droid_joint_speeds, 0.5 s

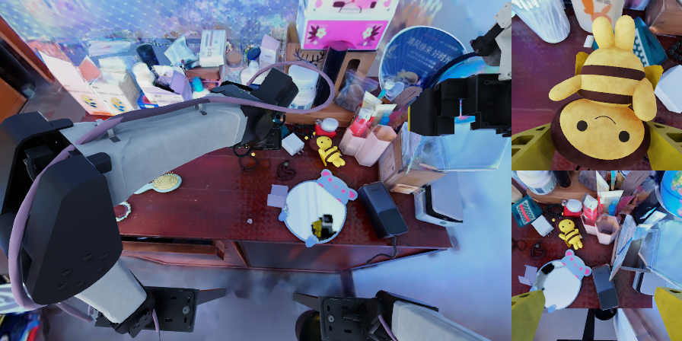R joints -12 78 99 -83 -6 -12, 282 -279 303, 48 1 -88, 4 -100 0, 94. L joints -36 109 83 -40 -19 -35, 391 22 97, 50 4 -86, 6 -100 -2, 71. Camera 54 -3 556, 47 4 -88, 5 -100 -2

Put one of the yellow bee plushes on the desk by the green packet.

[0.00, 0.00, 0.00, 0.00, 0.00, 0.00, 0.00, 0.32, -0.03, -0.16, 0.22, 0.27, 0.45, 0.33]
